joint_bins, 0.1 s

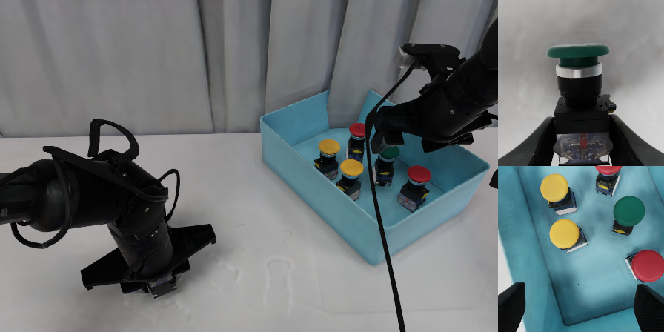R joints 0 116 -96 18 53 -18, 490 -239 174, 40 24 -89, 21 -96 -17, 78. L joints -33 114 -70 11 42 -63, 351 108 58, 22 1 -97, 37 -93 8, 36. Camera -4 -12 576, 75 -1 -67, -2 -100 -1

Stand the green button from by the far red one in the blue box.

128 125 131 137 131 126 198 128 128 126 119 126 148 0
